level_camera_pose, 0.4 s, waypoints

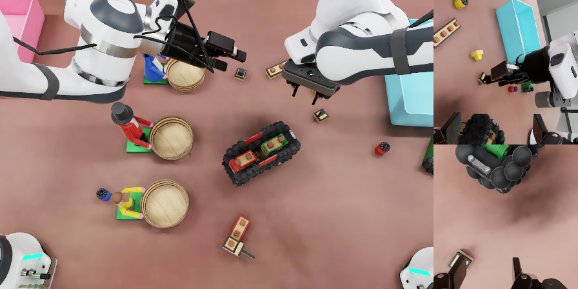R 221 775 439, -4 99 -13, -89 2 46, 52. L 27 630 446, 86 51 -2, 48 -82 -29, 77. Camera 896, -2 93 36, 100 2 0
R555694360496599487411502546052 L507658361586551498548418471077

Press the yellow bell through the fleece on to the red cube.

R574706387498597474400500506051 L507658361586551498549418471077
